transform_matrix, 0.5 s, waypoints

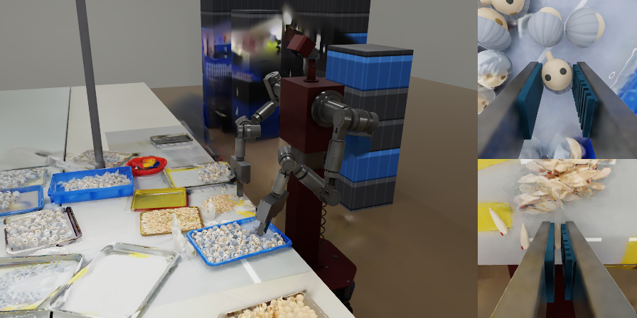R 330 -12 12, 0 0 -100, 1 -100 0, 5. L 378 367 28, 22 -21 -95, -79 -61 -4, 22. Camera 942 1681 839, -32 -88 -34, -94 34 0
right matrix: 1.000 0.012 0.001 0.330 0.012 -1.000 -0.002 -0.012 0.001 0.002 -1.000 0.012; gripper: 0.005
left matrix: 0.576 -0.788 0.217 0.378 -0.760 -0.614 -0.214 0.367 0.302 -0.041 -0.952 0.028; gripper: 0.022

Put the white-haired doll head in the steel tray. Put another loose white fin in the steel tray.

right matrix: 1.000 0.005 0.003 0.331 0.005 -1.000 0.001 -0.011 0.003 -0.001 -1.000 0.051; gripper: 0.002
left matrix: 0.573 -0.791 0.215 0.378 -0.763 -0.610 -0.213 0.367 0.300 -0.042 -0.953 0.082; gripper: 0.014
